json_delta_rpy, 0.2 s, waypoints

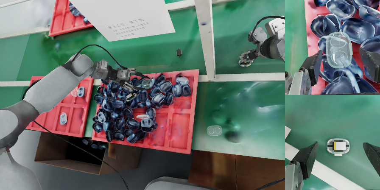R 700 -313 95, 40 23 -89, 50 -87 0, 70. L 583 133 83, 2 -62 -79, -100 5 -6, 56. Camera 304 -200 861, 25 38 -89, 11 -93 -36

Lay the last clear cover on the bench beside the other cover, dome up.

{"right": {"position": {"x": 0.0, "y": 0.1, "z": 0.0}, "rotation": {"roll": 0.0, "pitch": 0.1, "yaw": 0.0}}, "left": {"position": {"x": 0.8, "y": -6.1, "z": -9.7}, "rotation": {"roll": 0.0, "pitch": 0.0, "yaw": 0.3}, "grip": 0.55}}
